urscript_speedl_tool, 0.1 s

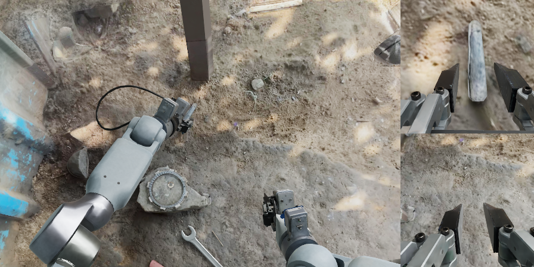R 185 1040 153, -11 78 61, 98 0 18, 24. L -43 1207 432, 33 83 46, 84 -3 -54, 38. Camera 1222, 0 96 30, 100 0 0

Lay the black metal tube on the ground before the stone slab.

speedl(in_tool([0.000, 0.000, 0.000, 0.00, 0.00, 0.00]), a=5) # right
rq_move(194) # right
speedl(in_tool([0.005, 0.007, 0.002, 0.00, 0.00, 0.00]), a=5) # left
rq_move(172) # left
